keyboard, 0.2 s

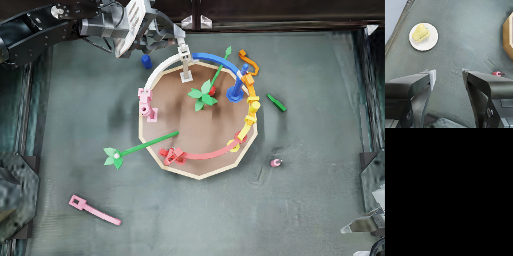R 250 502 -75, -47 86 -20, -39 0 92, 34. L -35 536 305, 83 51 20, -50 86 -11, 12. Camera 718, -1 98 22, 100 1 0

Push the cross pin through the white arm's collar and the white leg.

L> d1 f1 s3 x12
